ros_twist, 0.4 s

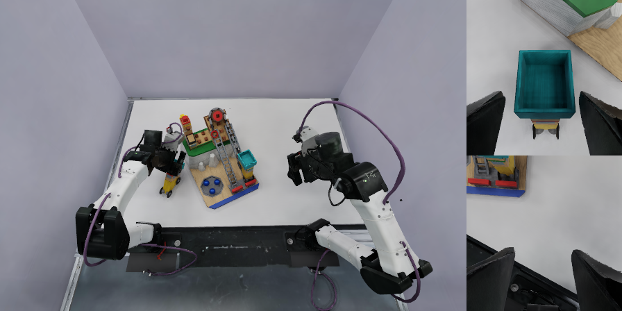R 175 -210 278, 61 34 -72, 49 -87 0, 56. L 285 251 106, 52 -24 -82, -44 -90 -1, 77. Camera -173 14 950, 51 -2 -86, -1 -100 1

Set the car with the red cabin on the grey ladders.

right_twist: {linear: {x: 0.000, y: 0.000, z: 0.000}, angular: {x: 0.00, y: 0.00, z: 0.00}}
right_gripper: {position: 0.056}
left_twist: {linear: {x: 0.003, y: -0.001, z: -0.020}, angular: {x: 0.00, y: 0.00, z: 0.00}}
left_gripper: {position: 0.076}
